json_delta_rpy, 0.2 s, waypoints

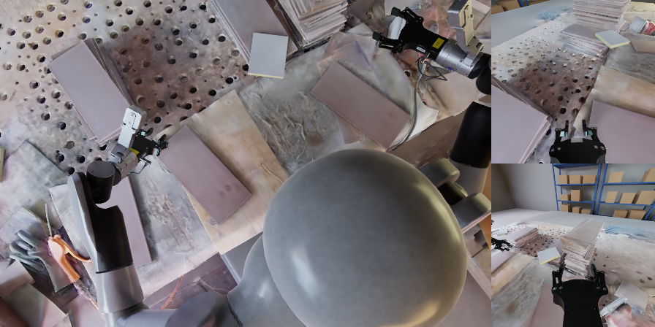R 363 -433 279, 89 36 -26, 37 -93 1, 69. L 468 181 69, 37 -56 -74, -84 -54 0, 34. Camera 134 84 1100, 13 -8 -99, -50 -87 0

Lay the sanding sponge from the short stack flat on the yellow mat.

{"left": {"position": {"x": -12.6, "y": -4.6, "z": 0.2}, "rotation": {"roll": 0.0, "pitch": -0.1, "yaw": -0.4}}}
